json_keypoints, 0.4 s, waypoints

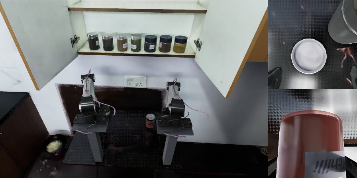R 322 -154 85, 13 80 -58, -98 18 3, 77. L 378 352 97, 48 8 -87, 16 -99 -1, 89. Camera -650 -41 1141, 81 4 -58, 5 -100 0
{"right": {"points": [305.6, -249.8, 155.0, 369.6, -162.6, 83.8, 273.8, -144.7, 86.4]}, "left": {"points": [320.4, 342.0, 201.9, 386.4, 298.4, 96.5, 369.1, 406.0, 97.5]}}

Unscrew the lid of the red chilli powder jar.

{"right": {"points": [317.9, -248.0, 178.4, 361.0, -154.2, 111.1, 305.5, -146.3, 109.9]}, "left": {"points": [301.9, 281.4, 252.7, 333.7, 217.8, 141.5, 370.6, 320.8, 147.1]}}
